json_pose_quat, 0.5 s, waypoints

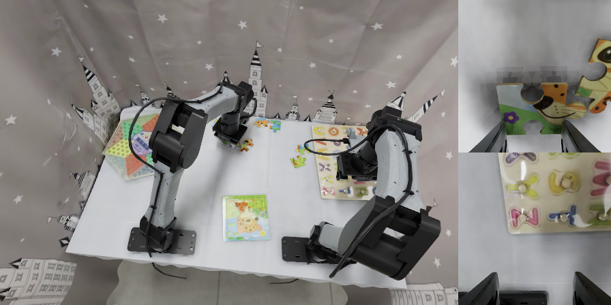R 190 -306 135, 0 0 -100, 0 -100 0, 54. L 348 49 26, -6 3 -100, -43 -90 0, 39. Camera -120 20 827, 47 3 -88, 6 -100 0
{"right": {"position": [0.190, -0.306, 0.135], "rotation": [0.001, 1.000, 0.002, 0.000], "gripper": 0.054}, "left": {"position": [0.348, 0.049, 0.026], "rotation": [0.006, -0.975, 0.218, 0.030], "gripper": 0.039}}

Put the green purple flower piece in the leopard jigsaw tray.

{"right": {"position": [0.190, -0.306, 0.134], "rotation": [0.001, 1.000, 0.004, 0.001], "gripper": 0.055}, "left": {"position": [0.214, -0.029, 0.060], "rotation": [0.003, -0.683, 0.730, 0.019], "gripper": 0.036}}
